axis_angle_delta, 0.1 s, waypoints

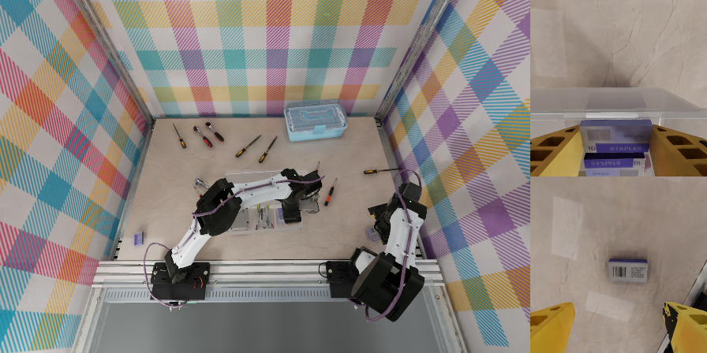R 140 -396 87, 15 -9 -98, -96 -25 -12, 73. L 208 -90 47, -1 -7 -100, -100 -8 2, 50. Camera -162 6 950, 51 0 -86, 0 -100 -1

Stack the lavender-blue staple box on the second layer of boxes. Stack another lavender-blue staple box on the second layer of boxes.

right position: 0.1 0.1 0.0; rotation: -0.20 -0.79 0.59 0.5; gripper: 7.4
left position: 0.1 -0.3 0.2; rotation: -0.98 0.12 0.13 0.7; gripper: 3.9
